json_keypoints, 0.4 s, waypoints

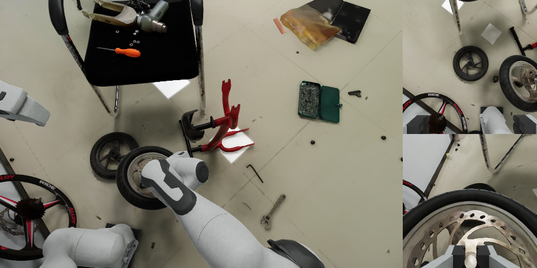R 325 161 285, 9 72 -69, 75 -51 -43, 10. L 321 476 616, 0 0 -100, 0 -100 0, 78. Camera 150 -68 1166, 37 7 -92, 19 -98 0
{"right": {"points": [313.5, 74.7, 367.7, 313.5, 168.7, 291.6, 335.8, 153.5, 278.7]}, "left": {"points": [321.2, 475.6, 736.2, 320.8, 426.5, 616.2, 320.5, 524.5, 616.2]}}

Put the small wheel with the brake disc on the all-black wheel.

{"right": {"points": [339.8, 248.2, 359.1, 352.1, 338.6, 280.5, 366.1, 327.1, 272.0]}, "left": {"points": [321.1, 475.5, 736.1, 320.7, 426.4, 616.2, 320.4, 524.4, 616.1]}}
